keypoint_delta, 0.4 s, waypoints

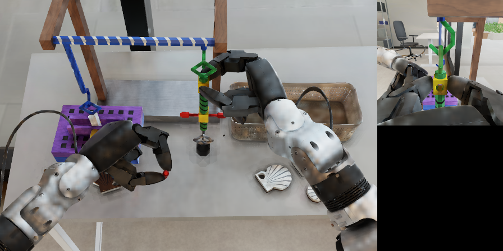R 10 489 395, -100 1 5, 5 -1 100, 16, tips -19 88 122, -17 111 114, -53 60 56. L -55 585 301, 71 68 -18, 51 -31 80, 5, tips 0 76 124, -1 88 127, 42 40 58. Camera 702, -2 83 55, 100 2 0

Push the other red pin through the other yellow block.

R500500500501500515499501484i500500500 L459512512550401497566394500t500500500i500500500
